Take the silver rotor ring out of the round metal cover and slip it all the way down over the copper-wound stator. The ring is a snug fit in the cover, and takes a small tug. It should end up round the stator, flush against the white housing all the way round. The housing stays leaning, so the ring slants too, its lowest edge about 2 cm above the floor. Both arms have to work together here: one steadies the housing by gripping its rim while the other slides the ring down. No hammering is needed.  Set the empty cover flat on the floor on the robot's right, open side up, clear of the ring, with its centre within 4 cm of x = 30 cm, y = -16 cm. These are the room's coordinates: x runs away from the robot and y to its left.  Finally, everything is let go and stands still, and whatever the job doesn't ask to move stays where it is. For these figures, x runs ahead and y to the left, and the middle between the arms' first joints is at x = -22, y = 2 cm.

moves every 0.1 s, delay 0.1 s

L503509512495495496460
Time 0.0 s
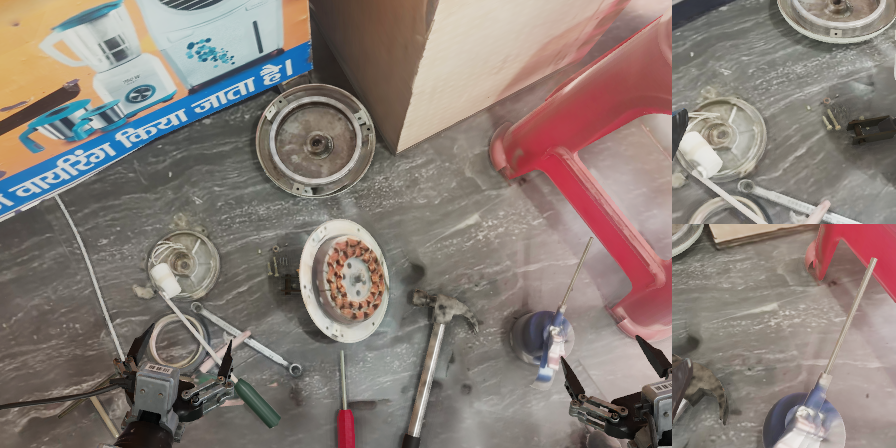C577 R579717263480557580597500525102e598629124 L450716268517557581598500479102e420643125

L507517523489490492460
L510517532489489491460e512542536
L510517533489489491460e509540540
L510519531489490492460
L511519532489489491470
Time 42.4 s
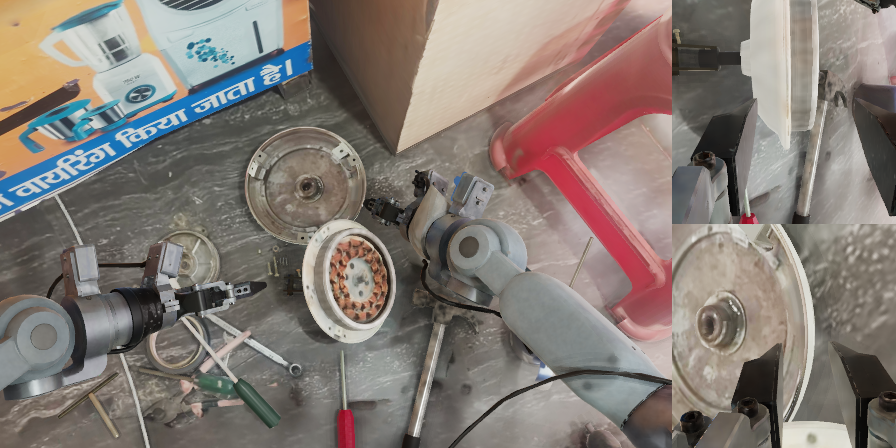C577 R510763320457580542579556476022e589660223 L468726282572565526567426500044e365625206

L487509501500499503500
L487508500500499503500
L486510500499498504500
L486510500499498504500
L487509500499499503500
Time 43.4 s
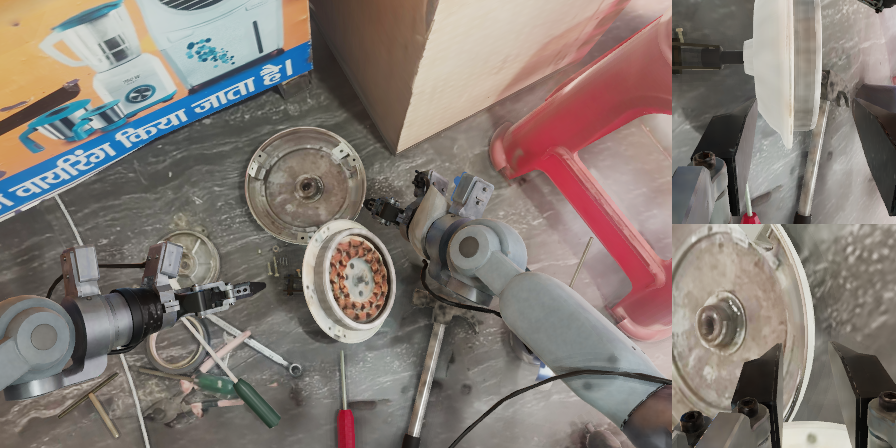C577 R510763320457580542579556476022e589660223 L468726282571565526567426500044e365625206

L487508501500499503500
L486509500499499504500
L486509500499499504500
L487509501499499503500
L487509501499499503500
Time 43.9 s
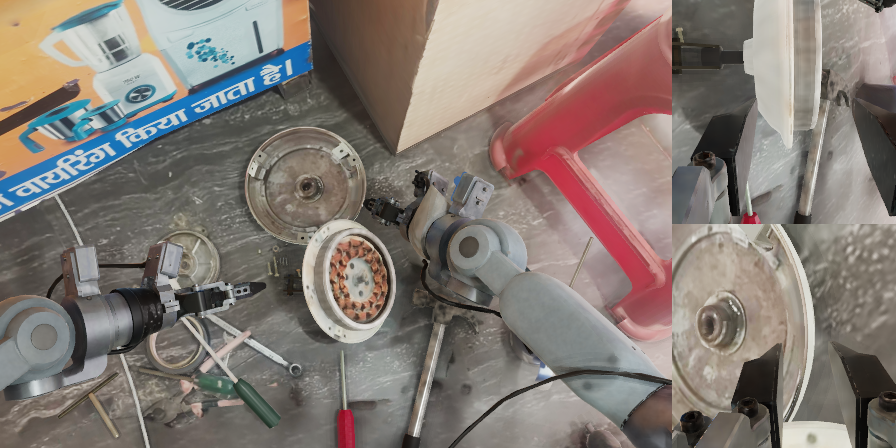C577 R510763320457580542579556476022e589660223 L468726282571565526567426500044e365625206

L487509501500498503500
L487509501500498504500
L487509499499499504500
L488508500499499503500
L487508500499499503500
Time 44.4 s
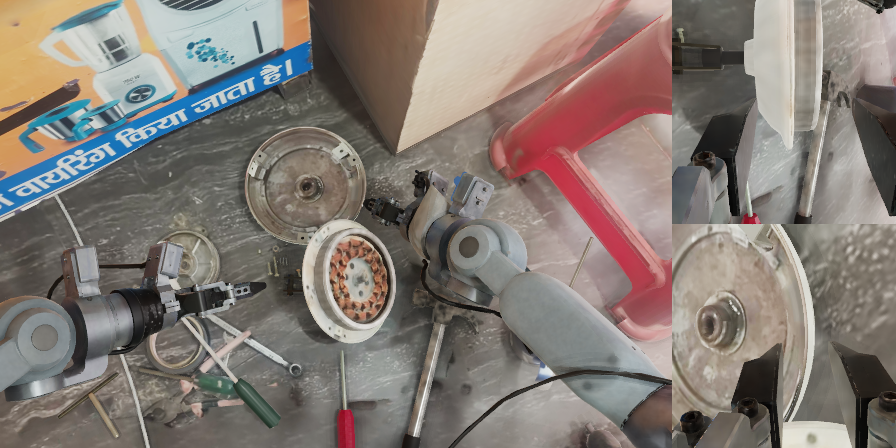C577 R510763320457580542579556476022e589660223 L468726282571565526568426500044e365625206

L487508501500499503500
L482505498505498509500
L477503495511498514500
L480499488512498515500
L482499486511498515500
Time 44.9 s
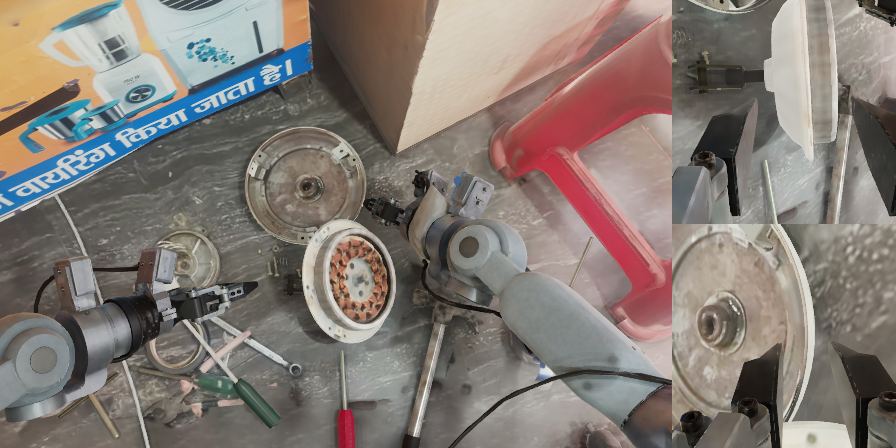C577 R510763320457580542579556476022e589660223 L465725282564569535575434493044e363621203

L483498487511498515500
L482497488512498515500
L481498487512498514500
L481498487512498514500
L480499487511497515500
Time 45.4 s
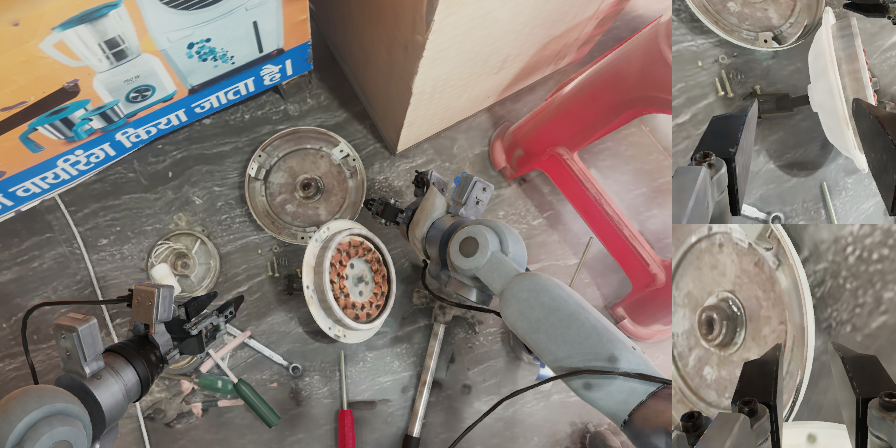C577 R510763320457580542579556476022e588660223 L460721278546570554588456482044e361616199

L481498487511497515500
R495512505 L481498488512497515500
R490524511 L481498488512497514500
R488525511 L484501489508498511500
R491522511 L485503491505498509500
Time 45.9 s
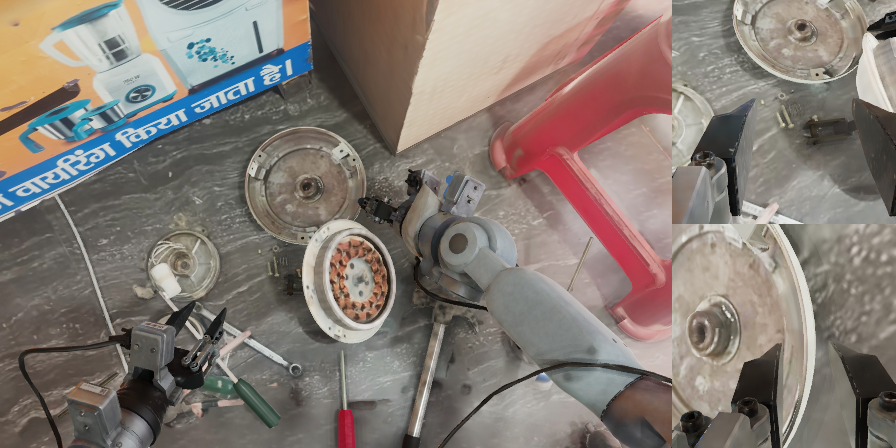C577 R507769323456579542579556476022e583661226 L454717274529564571596481478044e361617197

R497512507500500500477 L487503496503498506500
R499504503500500500477 L490505497500499503500
R501500502500500500486 L489505499
R499499502500499500494 L489505500
R499499502500500500494 L488505500500499503500
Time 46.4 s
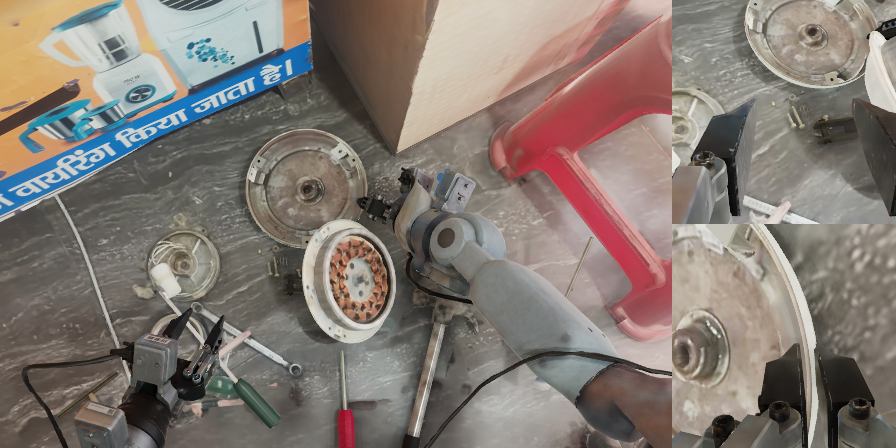C577 R506773325456580542579556476007e577662229 L454716272527562574596485478044e361618196

R498498502500500500494 L488505500500499503500
R495492505 L488505500500499503500
R494487508 L488504500500499503500
R492483511 L488504500500499503500
R492485510 L491504500
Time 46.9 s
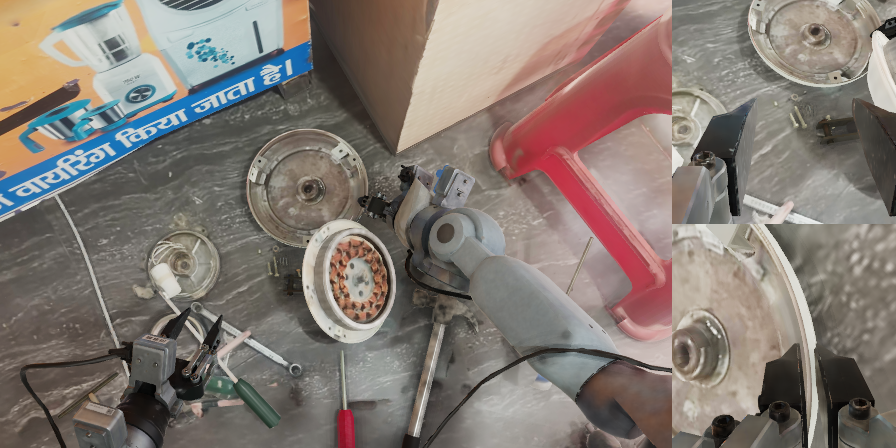C577 R506772325458581540580554475007e578662229 L453716272526562574596486478044e361618196

R491486510 L492504500
R492488508 L492504500
R492487510 L492504500
R491486510 L492504500
R491487510 L494503500
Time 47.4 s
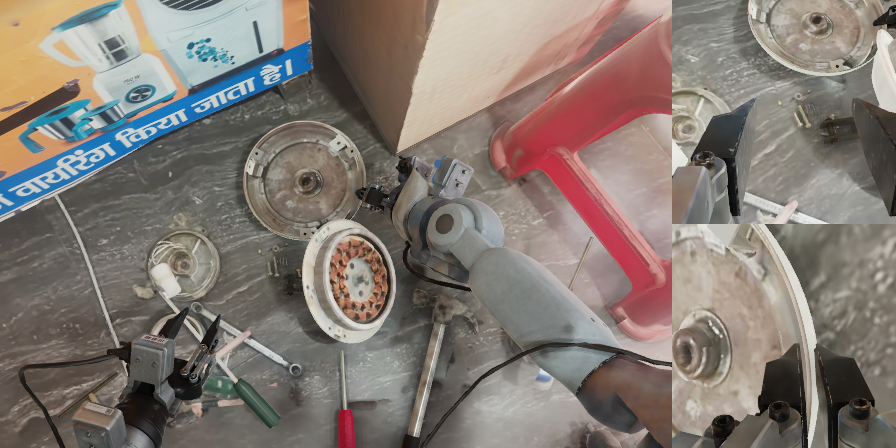C577 R505769328458581541580554475007e578661231 L452717272525563574597487478044e361618196

R490486509 L496502500
R490487508 L497501500
R491490506
R493492505
R493493505
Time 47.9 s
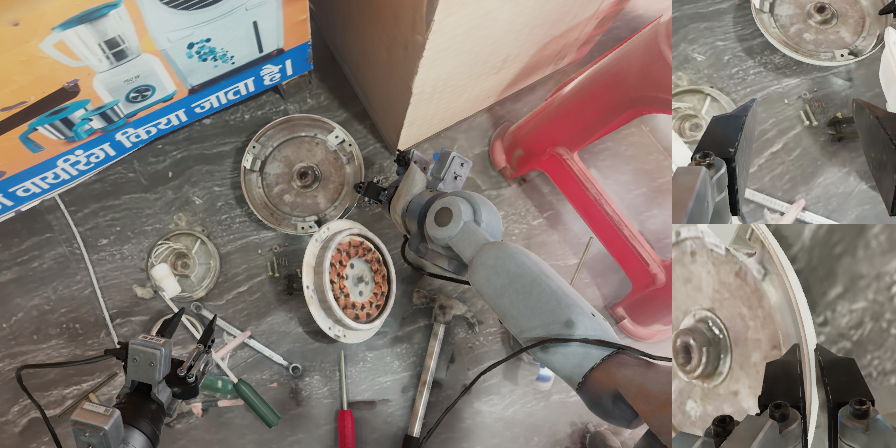C577 R504767329458581541580554475007e578660231 L451717272525563574597488478044e361618196

R493493505
R493493505
R493493504
R493493504
R494494504
R495495503
R495495503
R495495503
R495495503
R495495503
R496496502
R498498501
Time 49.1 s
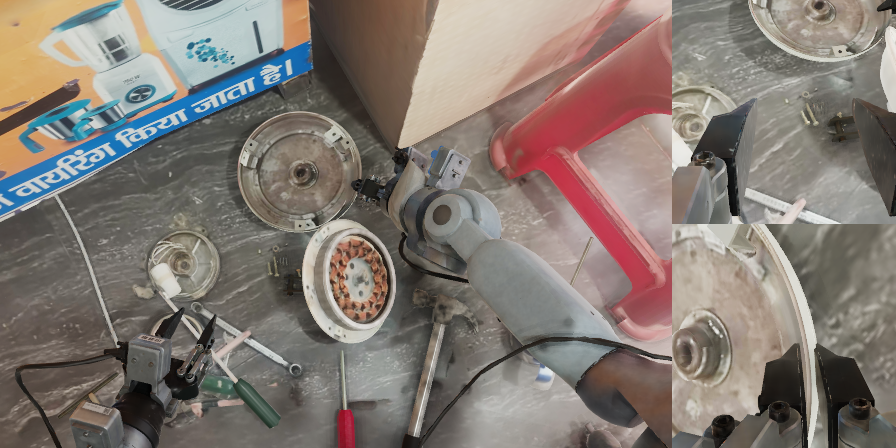C577 R503766330457580541580555476007e578660231 L451717272524563574597488478044e361618196

hold
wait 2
R496477499500507500494
R492454497500514500494
R483440494501515502494
R481441490500514503494
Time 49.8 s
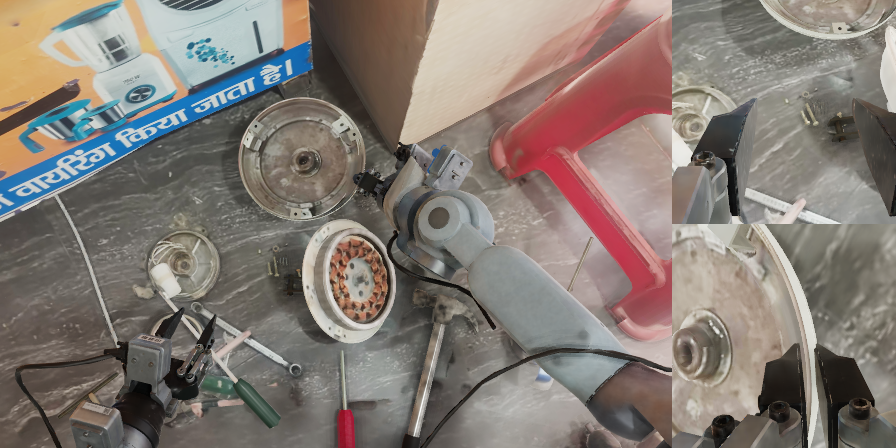C577 R503755330464581547576554464007e581661227 L451717272524563574597488478044e361618196

R495454483500512502494
R509465478500511501494e513508472
R520482473499508501494e517507468
R522491472500505501494
R527496473500505500494
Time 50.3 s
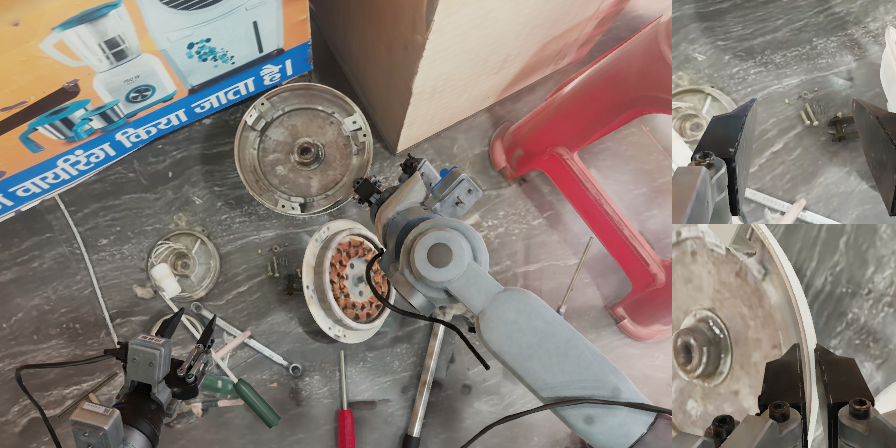C577 R505737321472580553566556450007e588663216 L451717272524563574597488478044e361618196

R526497472499504500494
R525497473499504500494
R526497473500504500494
R515499483
R516500483500504500494
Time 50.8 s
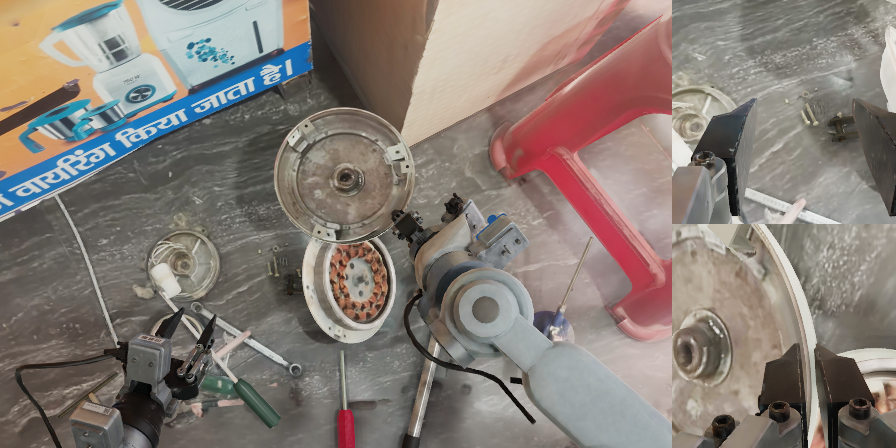C577 R518736309476581554562556445007e598661203 L451717272524563574597488478044e361618196

R522498480500508500494
R525502478499508500494e509498473
R519503482499508500494e504501477
R518502485499509500494
R519503485499510500494
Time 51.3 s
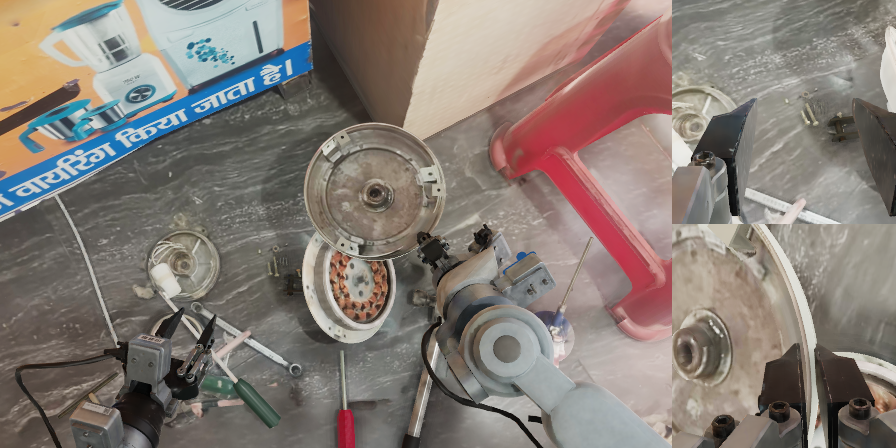C577 R527736301483581557553556436007e602660194 L451717272524563574597488478044e361618196

R520504486500510500494
R524510486499512500494
R529516486499514500494
R523514489499511499494
R521520492499509499494e491506484
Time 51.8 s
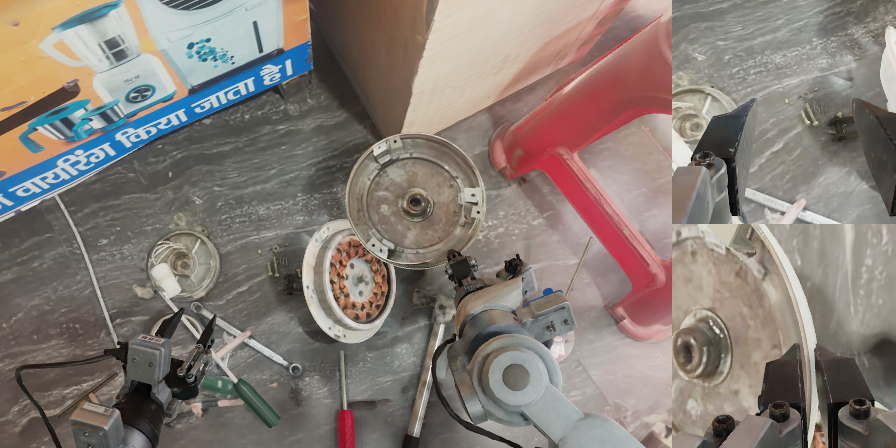C577 R539739295495581558538556426007e602661186 L451717272524563574597488478044e361618196

R522525496499510500494e487509483
R529531495499511500494
R526534495499509499494
R521536496499508499494
R517536495498507500494e480512489
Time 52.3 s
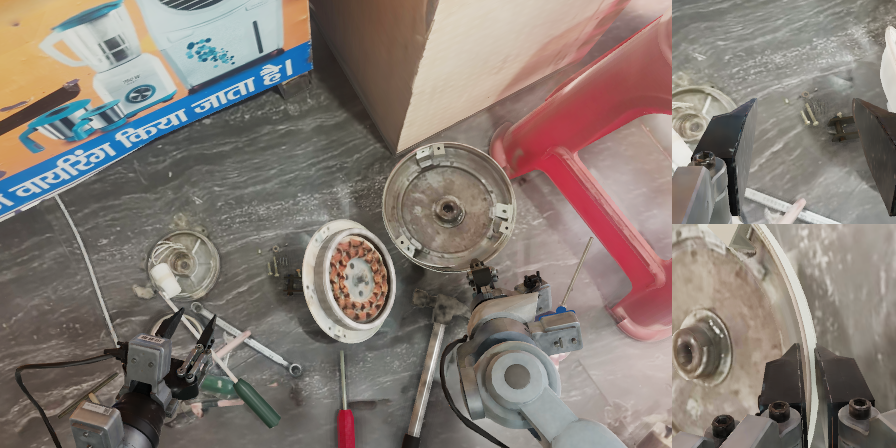C577 R549752294504581558525556421007e597664180 L451717272524563574597488478044e361618196

R513534495499504499494e480511490
R508530496
R504526496
R503521497
R502516498
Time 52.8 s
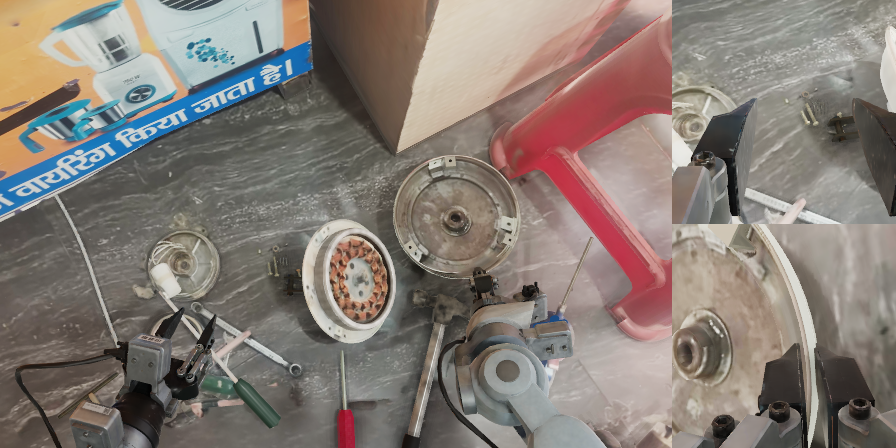C577 R553766293507581558521555419007e590668178 L451717272524563574597488478044e361618196

R501513499
R501508499e493503498
R500506499e493503498
R501507498
R502510497
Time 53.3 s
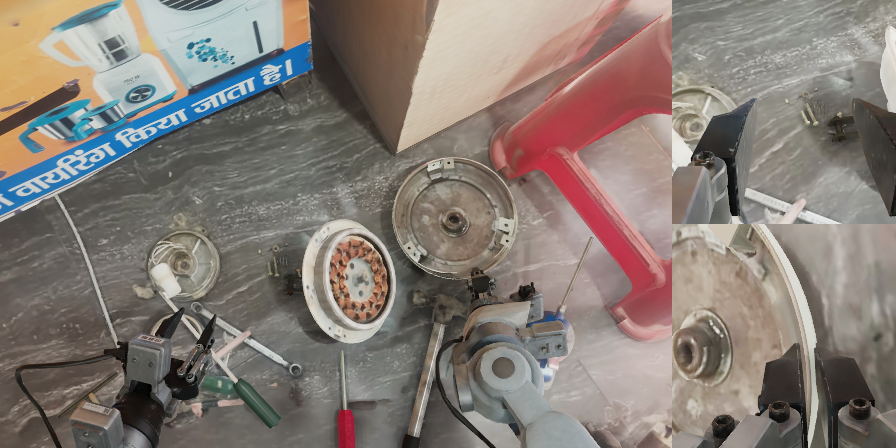C577 R553770294507581558521555419007e587670178 L451717272524563574597488478044e361618196

R502510497
R501509498
R500506499
R500503500
R500502499
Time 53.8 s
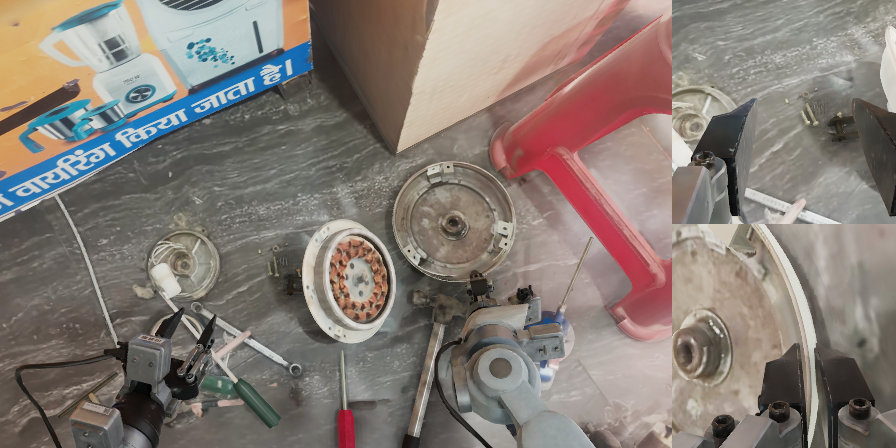C577 R553773293508581558521555419007e585671178 L451717272524563574597488478044e361618196

R500502498
R500502498
R500502498
R501502498
R501501498
R500501498
R500501498
R501501498
R501501498
R501501498
R500501498
R500501498499500500514
R500501498499500500511
R500501499499500500509
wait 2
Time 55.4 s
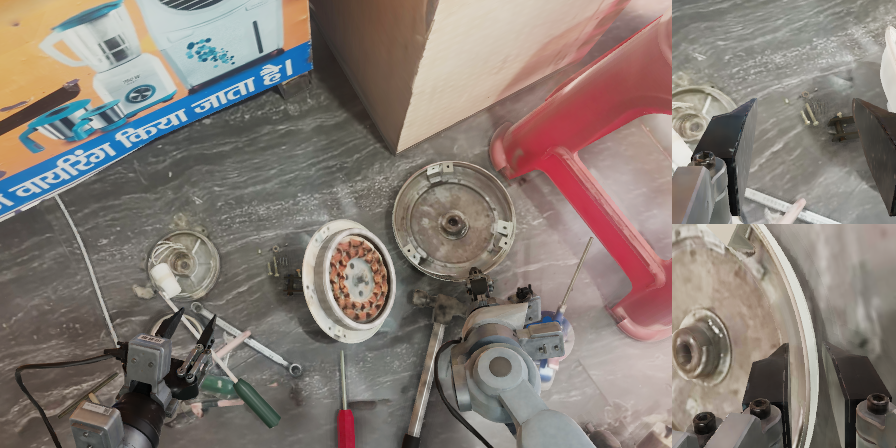C577 R553773294508582557521555419016e585670178 L451717272524563574597488478044e361618196

R501502498
R501502498
R500489489
R499476481
R496467477
R493462479
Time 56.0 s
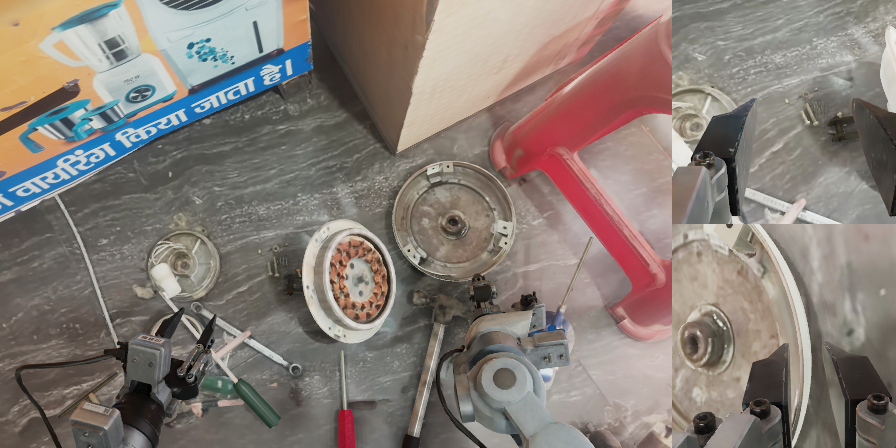C577 R553767289508582557521554419016e588668174 L451717272524563574597488478044e361618196

R492459480e508490474
R491457480e504491472
R491457479
R492456479
R495465484
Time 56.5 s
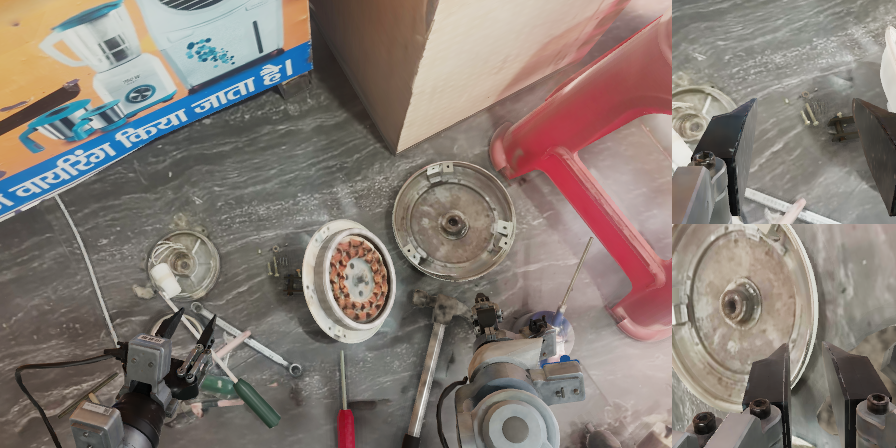C577 R550747279508582557522554419016e593664164 L451717272524563574597488478044e361618196

R495475488e494497480
R498488494e490501484
R498498496
R501501498
R501501498
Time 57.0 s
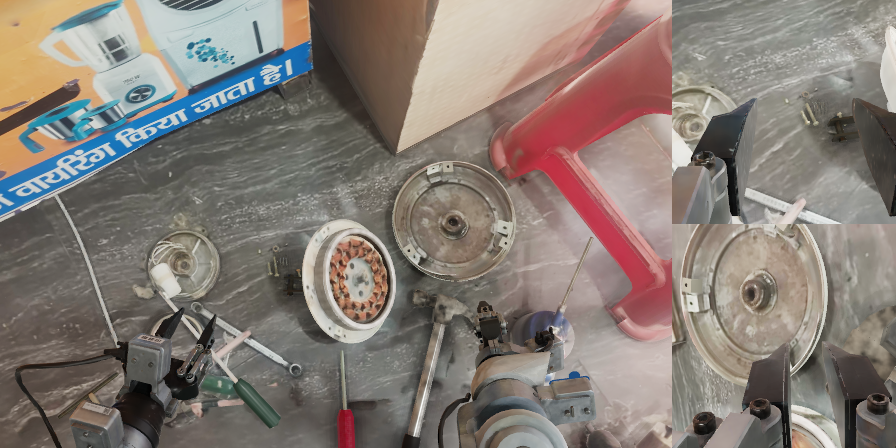C577 R549738276508582557522555419016e593662159 L451717272524563574597488478044e361618196

R501502497
R501502497
R500501498
hold
hold
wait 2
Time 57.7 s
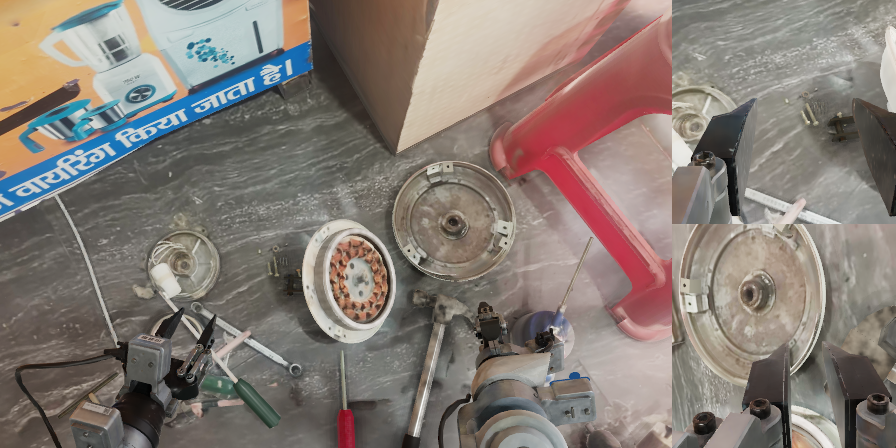C577 R549738275508582557522555419016e593662158 L451717272524563574597488478044e361618196

hold
hold
hold
hold
hold
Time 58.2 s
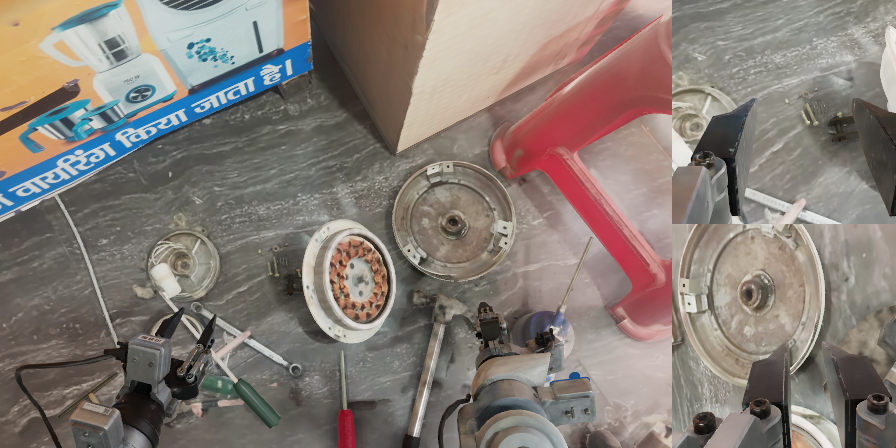C577 R549738275508582557522554419016e593662158 L451717272524563574597488478044e361618196

hold
hold
hold
hold
hold
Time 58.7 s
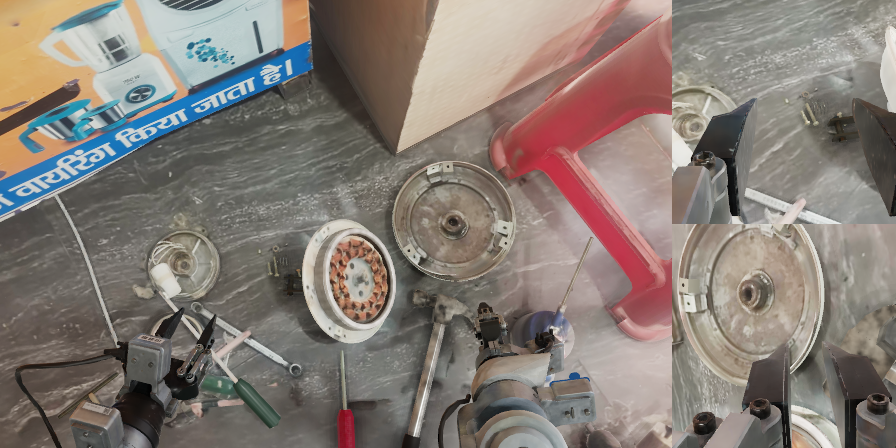C577 R549738275508582557521554419016e593662158 L451717272524563574597488478044e361618196

done
